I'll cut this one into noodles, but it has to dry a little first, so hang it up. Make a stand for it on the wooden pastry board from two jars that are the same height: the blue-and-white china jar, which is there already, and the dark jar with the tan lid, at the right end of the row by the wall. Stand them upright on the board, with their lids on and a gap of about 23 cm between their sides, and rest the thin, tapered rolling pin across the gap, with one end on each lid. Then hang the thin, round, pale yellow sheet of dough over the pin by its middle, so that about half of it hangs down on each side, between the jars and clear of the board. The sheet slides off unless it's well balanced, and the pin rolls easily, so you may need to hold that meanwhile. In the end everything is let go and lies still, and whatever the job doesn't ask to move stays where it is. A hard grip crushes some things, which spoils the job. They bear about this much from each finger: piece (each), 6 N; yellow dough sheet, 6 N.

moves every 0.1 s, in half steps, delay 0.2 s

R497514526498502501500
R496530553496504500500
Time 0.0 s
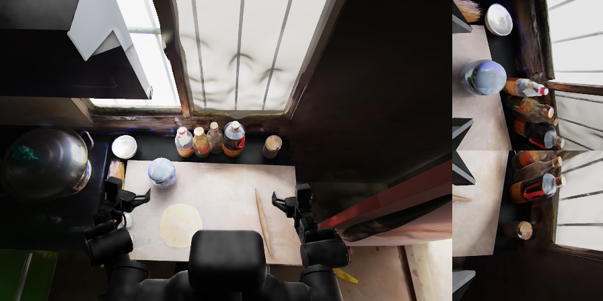C567 R562758322492560580599498512107e573750208 L421757327525558577596497472107e428751213

R491534566496504500500
R492518544
R492518544498504501500
R494528558496506502500e509506556
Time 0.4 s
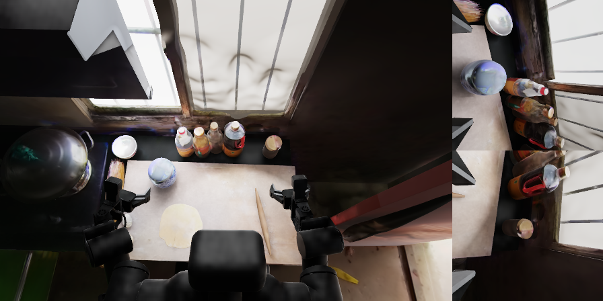C567 R562764331494562578600498510107e572753216 L421757327525558577596497472107e428751213

R490534569495504503500e514504567
R502520546
R494518545498502501500
R493526556497504499500
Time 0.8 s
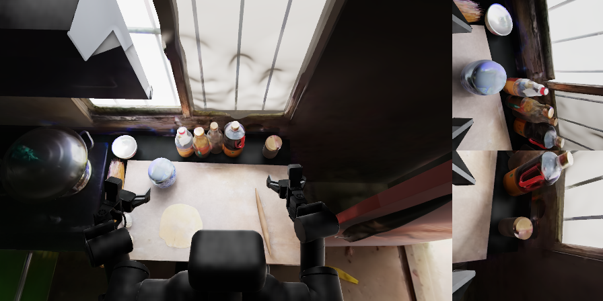C567 R561770341496565576600499506107e573754226 L421757327525558577596497472107e428751213

R491532566496506500500
R490518544e515494542
R493518545498504501500e522492543
R502530556496504497500
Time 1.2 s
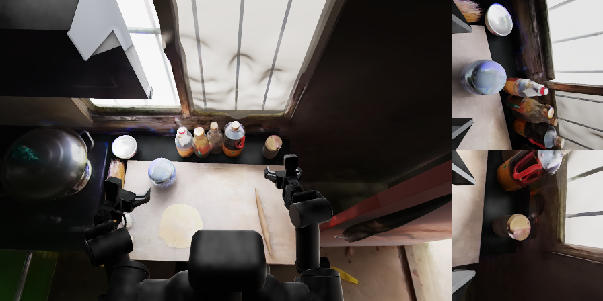C567 R559775351498567574600500503107e572754236 L421757327525558577596497472107e428751213

R491532562496504500500
R493518545
R493514537498502501500e511490537
R496516535e516488534
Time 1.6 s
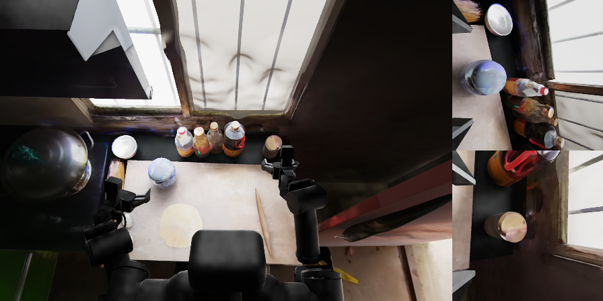C567 R559781361500569573600499500107e573753244 L421757327525558577596497472107e428751213

R500516533497502499500
R498510528
R495506522
R495506518498502501500e516490519
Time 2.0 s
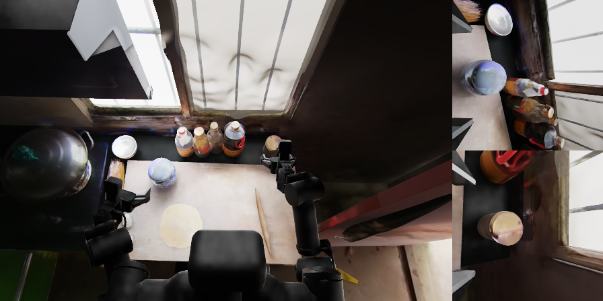C567 R558784367501570572600499499107e575751250 L421757327525558577596497472107e428751213

R494506516e517490518
R503506516
R500506513
R499506512
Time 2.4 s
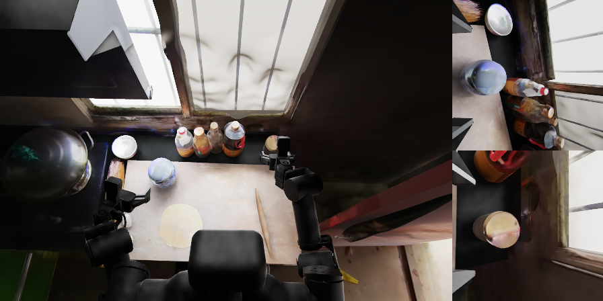C567 R558786370502571571600500498107e576749254 L421757327525558577596497472107e428751213

R499502512
R499500507
Re511494506
Re511496504
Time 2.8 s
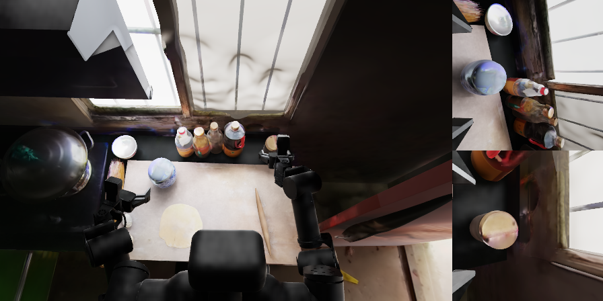C567 R558787372502571571600500498107e576749255 L421757327525558577596497472107e428751213

hold
hold
hold
hold
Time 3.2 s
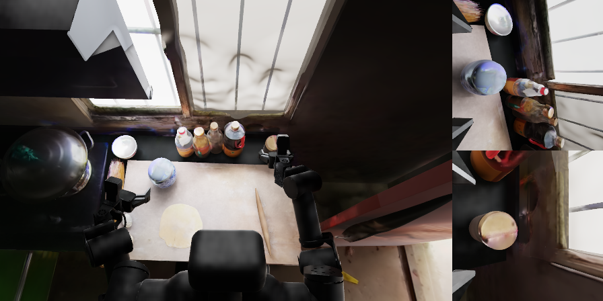C567 R558787372502571571600500498107e577748256 L421757327525558577596497472107e428751213

hold
R501522522
R504538540
R506542541
R503522525
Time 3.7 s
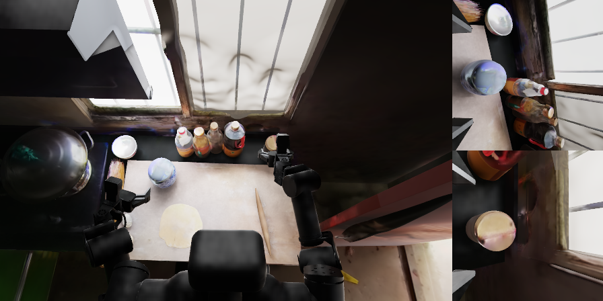C567 R557789375501570571600500498107e577748257 L421757327525558577596497472107e428751213

R500518520498502501500
R499520522e507486523
R499520522e509484524
R507516519
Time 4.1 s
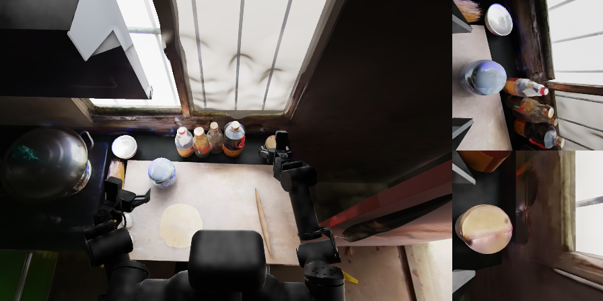C567 R558795381502571571600501497107e576746262 L421757327525558577596497472107e428751213

R503512516
R501510513
R501508511
R501508511
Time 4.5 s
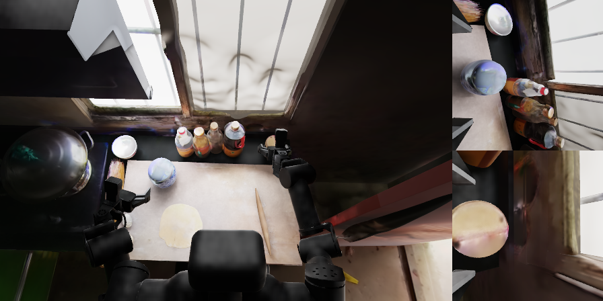C567 R559798384502571570600500497107e577744266 L421757327525558577596497472107e428751213

R501508511
R498508510e508490512
R498504505502500499460e511492508
R505500502500500496460
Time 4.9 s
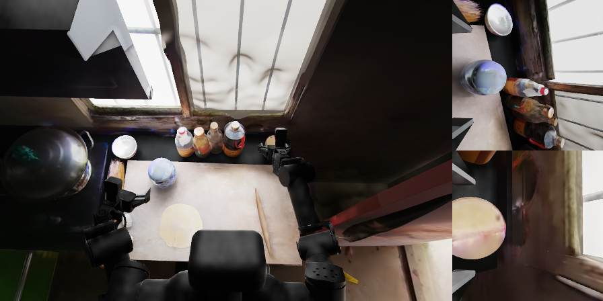C567 R559800386502571570600501497107e577743268 L421757327525558577596497472107e428751213

R502500499499500498460
R500500500500500500476
R500500500500500500481
R500500500500500500481
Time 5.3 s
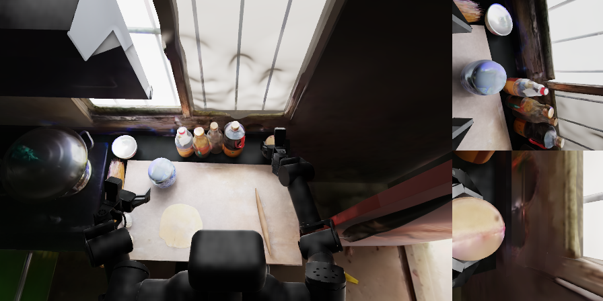C567 R559800387503571571600500497075e578742269 L421757327525558577596497472107e428751213

R500500500500500500481
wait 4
R492460488
R483420477
R467428471
R456466463
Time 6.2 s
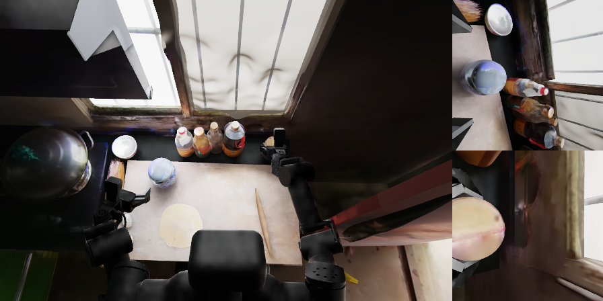C567 R557797384503572569600499497075e578743267 L421757327525558577596497472107e428751213

R444498447
R463498469
R465496472
R458494462e500510476
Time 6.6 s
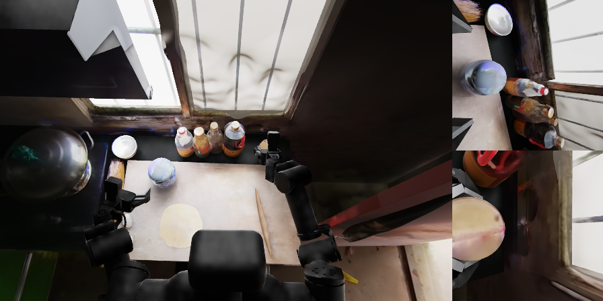C567 R549791376503571570600499497075e577746261 L421757327525558577596497472107e428751213

R439494451e496514469
R464496471
R464496471
R455494461
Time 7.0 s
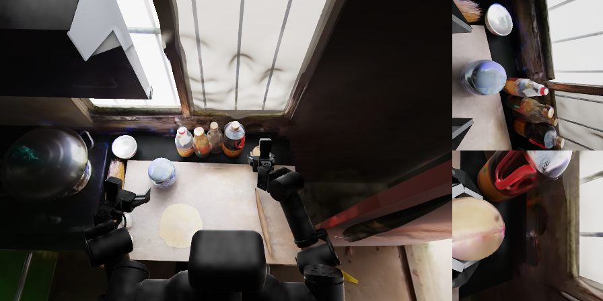C567 R541791369503571570600499497075e576749257 L421757327525558577596497472107e428751213

R439496451
R463496469e505504487
R464494471e508502489
R461492465
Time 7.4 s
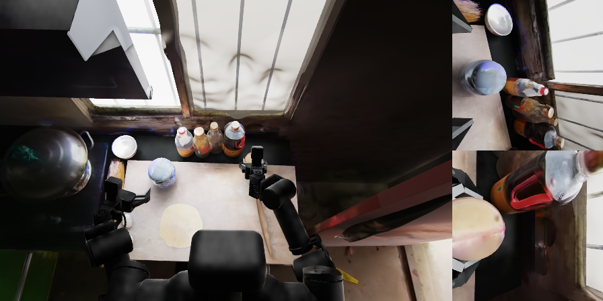C567 R532791361502572570600500497075e573751252 L421757327525558577596497472107e428751213

R440494453
R459496469
R465498472
R467498471e505500491
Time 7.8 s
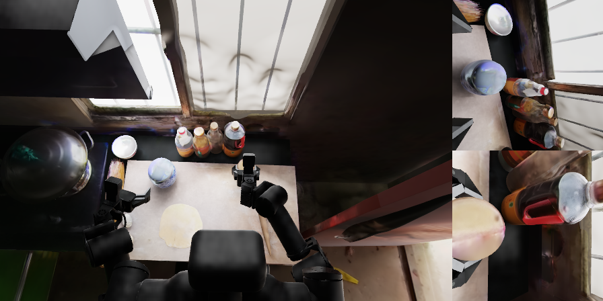C567 R524791353503571570600499497075e572752248 L421757327525558577596497472107e428751213

R458502467e508500494
R471502476
R481496487
R487504491
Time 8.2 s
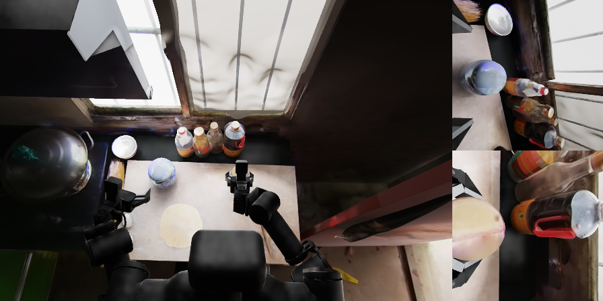C567 R518793347503571570600499497075e571753246 L421757327525558577596497472107e428751213

R491508495
R494512496e515496508
R495510498e517494512
R499508503
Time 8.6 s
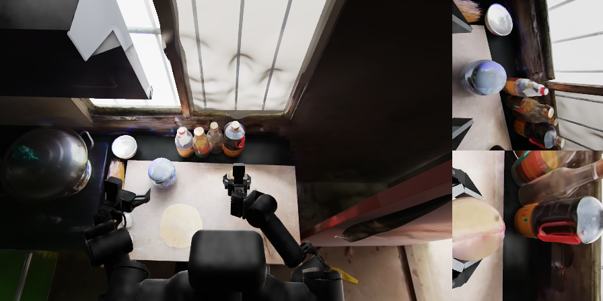C567 R515794345502571570600500497075e571753245 L421757327525558577596497472107e428751213

R497506504
R496506502
R496504502
Re508496507
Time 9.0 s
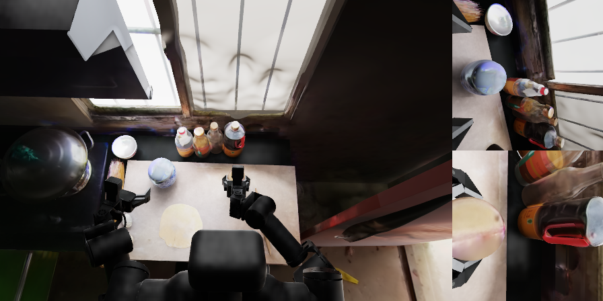C567 R515797345503571570600499497075e573752246 L421757327525558577596497472107e428751213

Re511496508
hold
hold
hold
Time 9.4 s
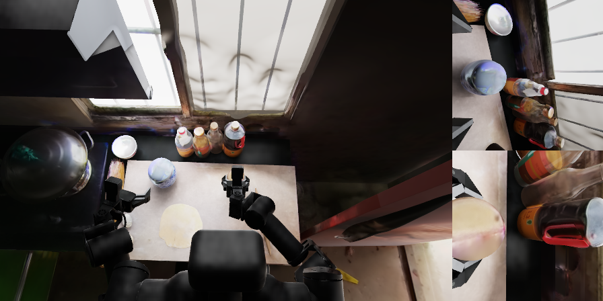C567 R514797345502571571600500497075e574752247 L421757327525558577596497472107e428751213

hold
R500500500500500500532
R500500500500500500532
R500500500500500500527
R500500500500500500510
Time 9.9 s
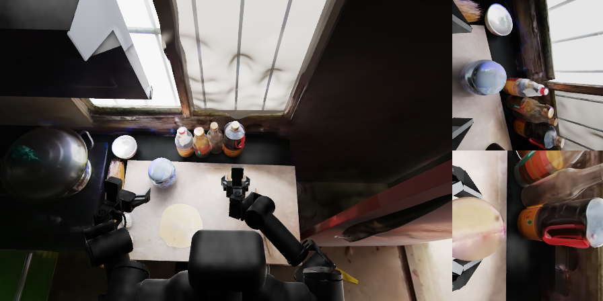C567 R514797345502571571600500497088e574752247 L421757327525558577596497472107e428751213

hold
hold
hold
hold
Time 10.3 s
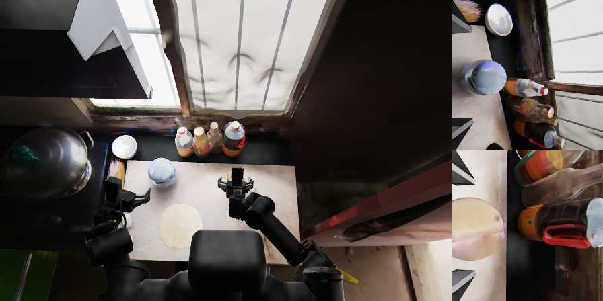C567 R514797345502571571600500497107e574752246 L421757327525558577596497472107e428751213

R500466467
R499432432
R502436424
R509458430498498501500
R512468432
R506480457
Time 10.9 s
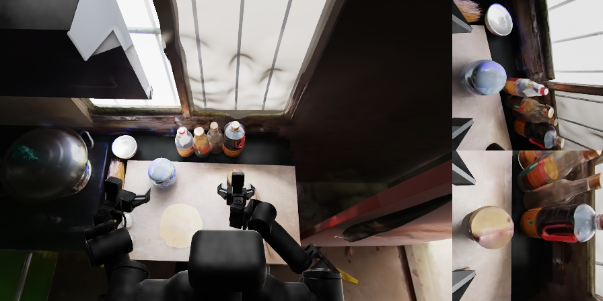C567 R515787333502571571600500497107e578752241 L421757327525558577596497472107e428751213

R515500457498496501487
R531512443496494500487
R536516432493494499490e537486434
R524510453e517492448
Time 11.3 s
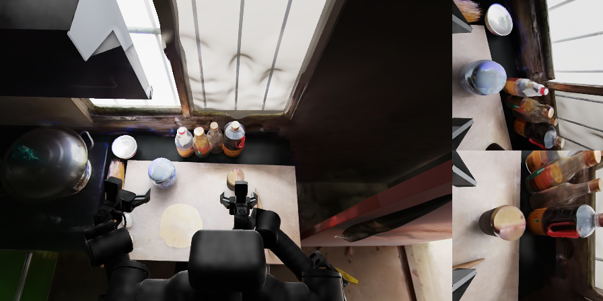C567 R517784323501572570600500499100e582751234 L421757327525558577596497472107e428751213

R524512451496498500490
R531514443496496500490
R536518432496494500493
R527512454
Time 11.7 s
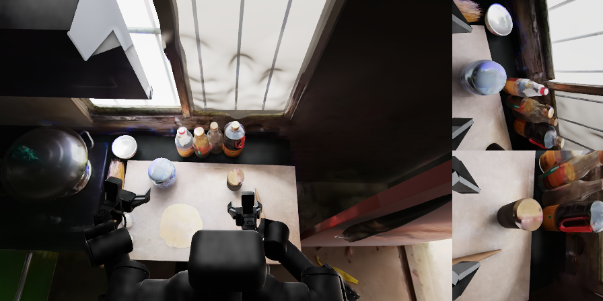C567 R523786313499574567600500502089e589748224 L421757327525558577596497472107e428751213

R525512450495496498490
R529512444496496500490e535468453
R535516433493496499492e543456446
R525512450495498498500
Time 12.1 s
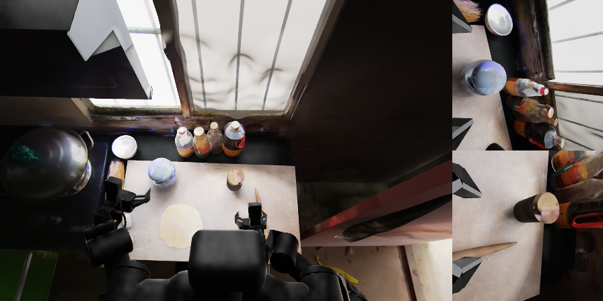C567 R528789303497575566600499505080e598742217 L421757327525558577596497472107e428751213

R524510453496496500490
R529512444496494500490
R536518430495494498493
R524512449
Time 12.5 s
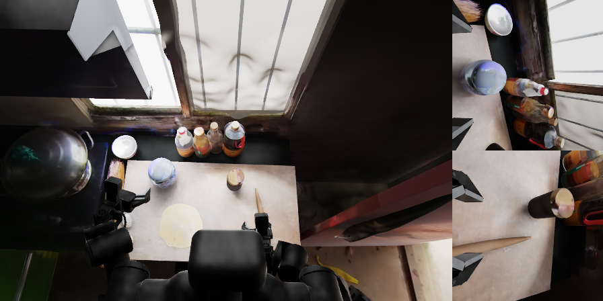C567 R534791293495577563600500508070e605735209 L421757327525558577596497472107e428751213

R524512449496496500490
R529512444496496500490
R533516434493494499492
R523512450495496498500
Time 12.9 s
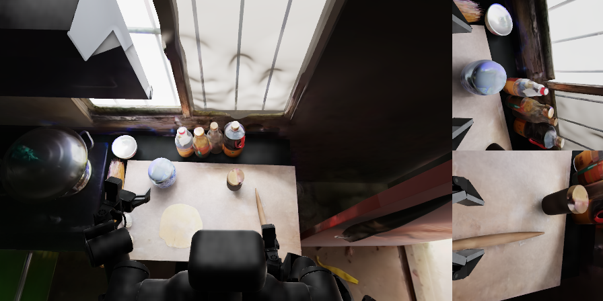C567 R540793282494579562599500510061e612725205 L421757327525558577596497472107e428751213

R520510458495496498489e515464484
R518508463496496500490e513466485
R519508465497498499493
R515506471498498501500
